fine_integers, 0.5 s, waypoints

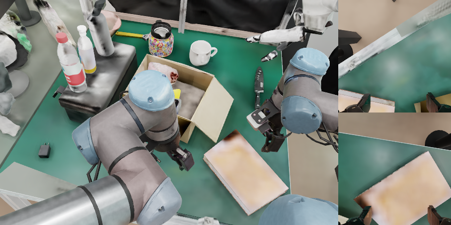R 485 -333 169, -1 8 -100, -100 8 2, 88. L 398 -50 222, 13 -16 -98, 71 70 -2, 87. Camera 20 -13 888, 62 -5 -78, -3 -100 3
48514,-33261,16869,-21022,22740,994,8759,39776,-5047,22210,11372,27323,-1475,8728

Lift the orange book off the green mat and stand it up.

49571,-34135,14867,-22235,21471,1495,8760,40044,-8082,19902,12280,26939,-1630,8729
